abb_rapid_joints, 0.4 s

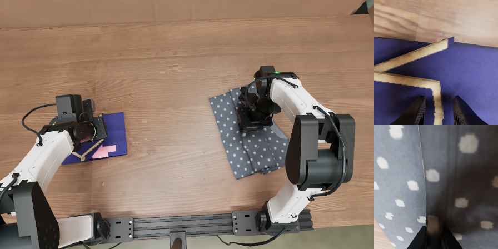R joints -2 112 72 -64 -16 -8, 294 -217 30, -20 25 -95, 5 -96 -26, 12. L joints 5 90 45 -26 4 -8, 316 265 36, 34 -6 -94, 18 -97 13, 27. Camera 68 -11 828, 30 -2 -95, -5 -100 0
T_ROB_R: MoveAbsJ [-1.7,112.3,71.6,-64.1,-16.0,-8.1], vmax, fine, tool0;
T_ROB_R: g_MoveTo 11.6;
T_ROB_L: MoveAbsJ [4.7,89.8,44.7,-25.6,3.7,-7.5], vmax, fine, tool0;
T_ROB_L: g_MoveTo 26.7;

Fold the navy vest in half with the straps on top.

T_ROB_R: g_MoveTo 0.0;
T_ROB_L: MoveAbsJ [4.6,90.2,44.4,-25.5,3.2,-7.9], vmax, fine, tool0;
T_ROB_L: g_MoveTo 25.8;
